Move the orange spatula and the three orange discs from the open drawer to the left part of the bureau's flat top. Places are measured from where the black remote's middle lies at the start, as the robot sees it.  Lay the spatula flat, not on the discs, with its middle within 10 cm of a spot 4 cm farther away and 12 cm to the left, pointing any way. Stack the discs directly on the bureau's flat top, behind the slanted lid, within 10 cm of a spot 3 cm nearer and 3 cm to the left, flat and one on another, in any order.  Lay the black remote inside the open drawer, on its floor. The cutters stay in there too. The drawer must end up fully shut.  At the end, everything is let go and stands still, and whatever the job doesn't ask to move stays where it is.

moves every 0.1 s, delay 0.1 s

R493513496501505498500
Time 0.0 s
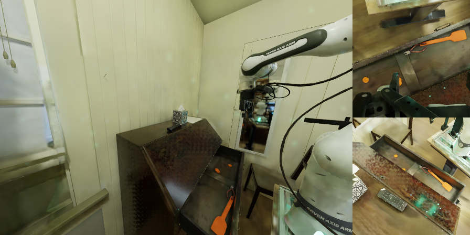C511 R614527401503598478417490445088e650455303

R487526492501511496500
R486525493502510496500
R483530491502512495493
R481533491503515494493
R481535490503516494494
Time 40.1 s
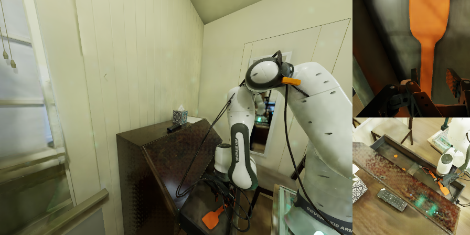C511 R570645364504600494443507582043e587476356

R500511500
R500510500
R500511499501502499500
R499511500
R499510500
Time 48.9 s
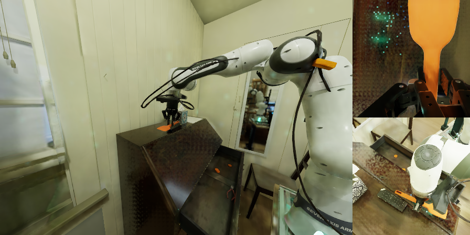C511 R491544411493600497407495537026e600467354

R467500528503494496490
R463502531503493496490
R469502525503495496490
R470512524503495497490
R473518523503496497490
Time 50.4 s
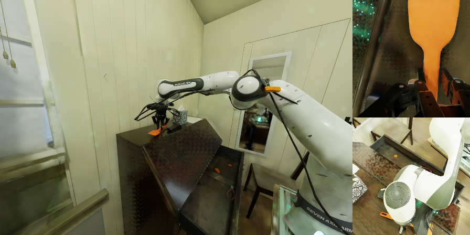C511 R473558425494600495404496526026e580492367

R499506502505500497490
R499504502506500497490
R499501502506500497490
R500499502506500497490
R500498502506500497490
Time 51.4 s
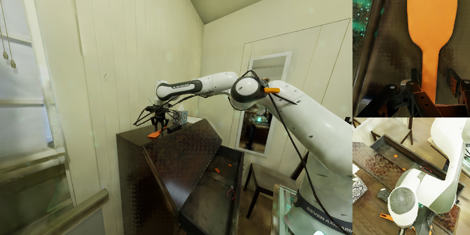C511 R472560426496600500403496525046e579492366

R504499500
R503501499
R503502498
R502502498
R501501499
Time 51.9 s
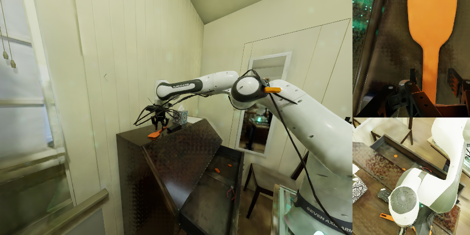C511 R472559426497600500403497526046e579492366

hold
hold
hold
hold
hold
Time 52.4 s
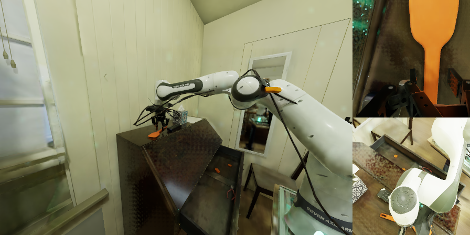C511 R473559426497600500404497526046e579491366

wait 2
R500485499
R501470500
R512464507499503500512
R523464513498505499512
R529470517498507499510
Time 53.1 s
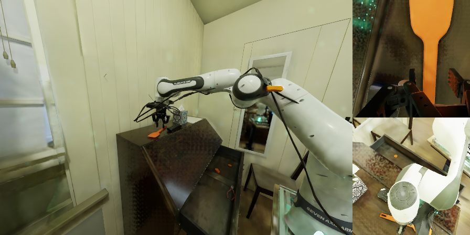C511 R475551428497600502404496528058e581489366

R535482520497508499513
R538492520496509498513
R539499518496509498511
R531501511496508498500
R526501507497507499513
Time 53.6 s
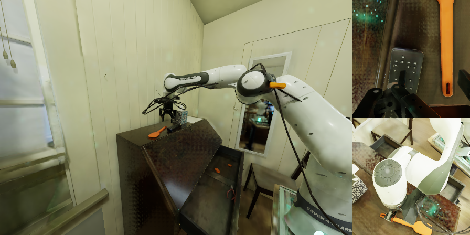C511 R489547439498600502407498537071e587485367

R521500505497506499513
R518499504497505500511
R516499504498505500500
R513499503498504501500
R510499502498503501500
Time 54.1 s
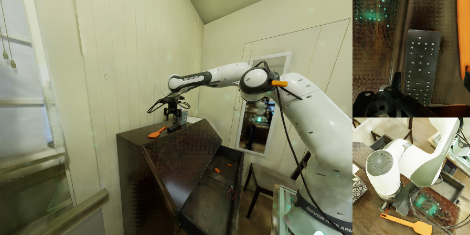C511 R496547442501600501410500543084e590482368

R507499501498503501500
R506499501498503501500
R505500501498503501500
R505500502498503502500
R503499500498502502500
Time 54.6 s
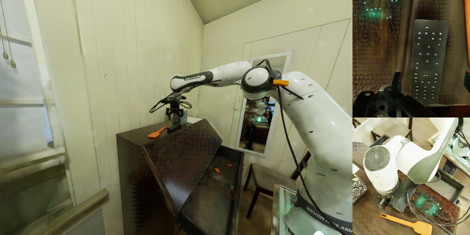C511 R500547444502600501411501545084e592481368

R500499499498502502500
R498499497
R497499497
R496499497
R496499497
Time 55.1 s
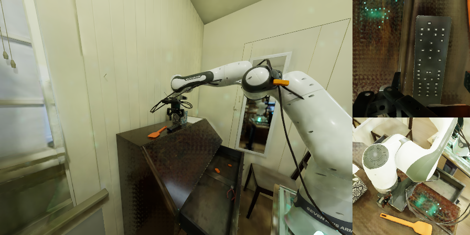C511 R501547445501600500411501546084e593480368

R497499498
R498499499
R498500499
hold
hold
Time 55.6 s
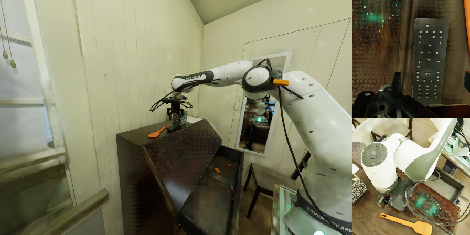C511 R500546444500600499412500547084e593480368

hold
hold
hold
hold
R501510505500502500500
R502518509501503500500
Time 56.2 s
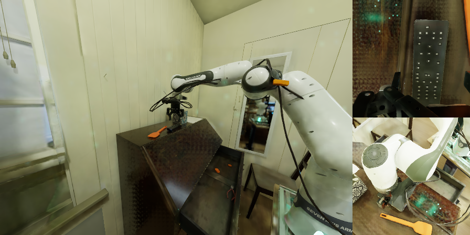C511 R500547444500600499412500547084e592480368

R502521509501504500500
R501524506500503500500
R499523503
R498521501
R497518501
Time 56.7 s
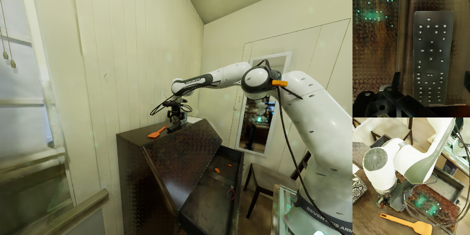C511 R501554446500600500413500549084e593480368

R497515501
R497512501
R497512501
R497512501
R497513501
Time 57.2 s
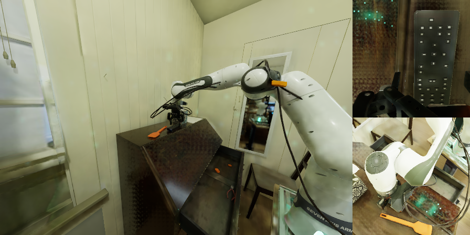C511 R501557446500600500413500549084e593481368

R497511501499501500460
R497509501499501500460
R496506501499501500460
R496505501500501501460
R496504501500501501460
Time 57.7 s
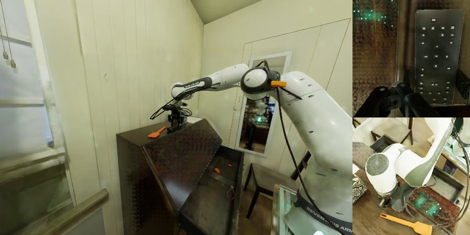C511 R502559446500600500413500550052e593481369

R496504500499501500460
R497504500499500500460
R497504500499500500460
R497504500
R497504500
R497504500
R497504500
R497504500
R497504500
R497504500
R497504500
R497504500
R497504500
R497504500
R497504500
R497489500
R498473500
R507456490499499500490
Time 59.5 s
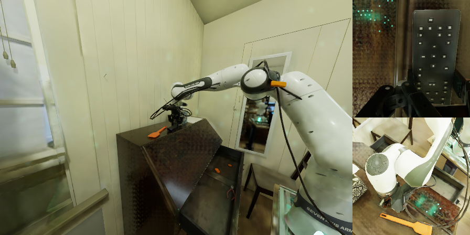C511 R501558447500600500414500550052e593480368

R517442480500497500490
R529452469500495500490
R539466461500494499490
R548482456499493498490
R540492466500494499490
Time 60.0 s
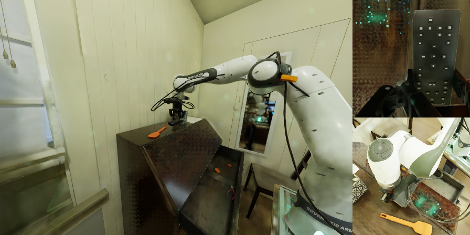C511 R506545439499600500413500549052e598473362

R540502468501494499490
R539509467501493500490
R542514464501493500490
R535509470501494500490
R535511470502494500490
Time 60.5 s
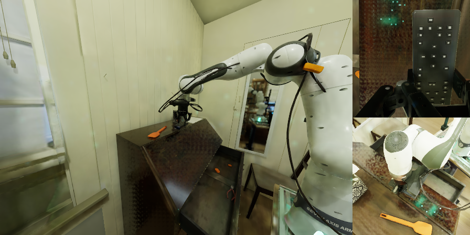C511 R516551430500600499411501545052e606463353

R535514470502494500490
R537519468502494501490
R531513474502494500490
R532514475502494500490
R532515474502494501490
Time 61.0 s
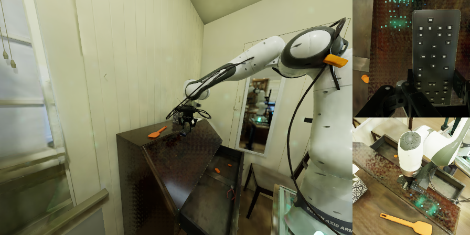C511 R525559421500600499409501541052e611458345

R534519472502494501490
R529513477502494501490
R530514476502494501490
R531515476502494501490
R534520473502494501490
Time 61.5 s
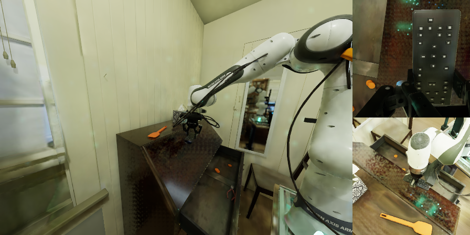C511 R532569413500600499407500538052e614456339

R529513479502494500490
R530514479502494500490
R530515478503494501490
R532519475503493501490
R528514480502494501490
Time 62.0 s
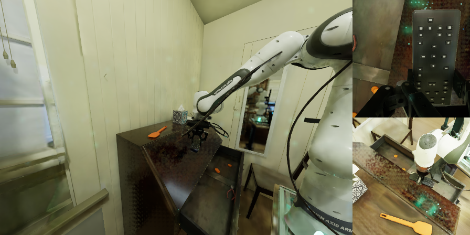C511 R541578405500600500406500534052e617454334

R528514479502494500490
R528515478502494501490
R530519475502493501490
R525514480502494501490
R526515479503494500490
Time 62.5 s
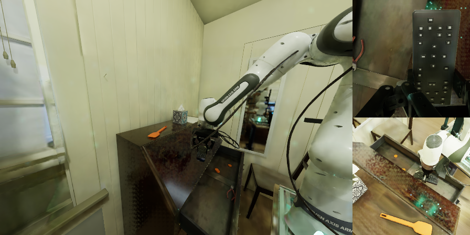C511 R549588397499600499405500531052e619453330

R526516477503493501490
R528520474503493501490
R523513479502494501490
R524515479502493500490
R524517479502493501490
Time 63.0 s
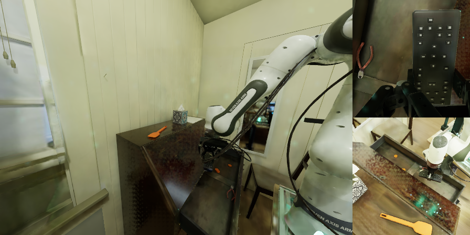C511 R557597389499600500404499528052e619453328

R527522476502493501490
R522516481502494501490
R520520483502493500490
R517525485502493501490
R518533484502492500490
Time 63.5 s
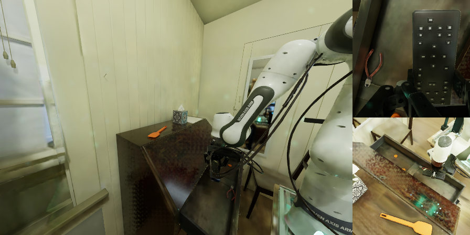C511 R565606382498600501403498525052e619453330

R514527487501492500490
R511532490501494500490
R509536495501496500490
R509544496501497500490
R506536496
